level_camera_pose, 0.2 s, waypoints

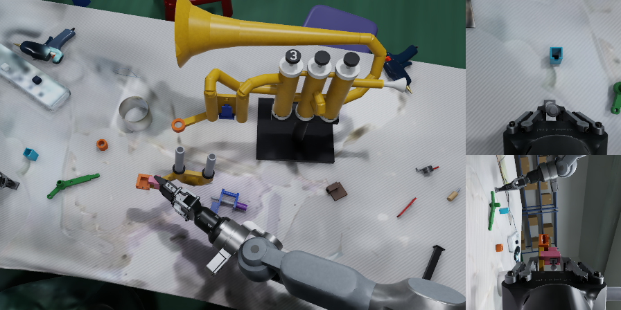R -176 884 335, -80 -10 60, 15 -99 3, 35. L -603 1018 385, 6 97 25, 97 0 -26, 16. Camera 1046, 0 91 42, 100 0 0
R456721334420490560515401503035 L349754346506597525597500474016

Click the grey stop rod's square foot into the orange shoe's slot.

R456721334420491560514401504000 L350748346506596526597501474000
